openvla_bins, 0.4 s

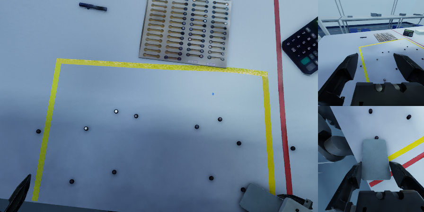R 265 239 613, -42 -3 91, 52 -83 21, 62. L -275 116 485, 38 -80 46, 92 37 -13, 80. Camera 691, -1 -25 -97

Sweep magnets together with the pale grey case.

87 111 133 126 136 159 67 128 128 128 128 128 128 255
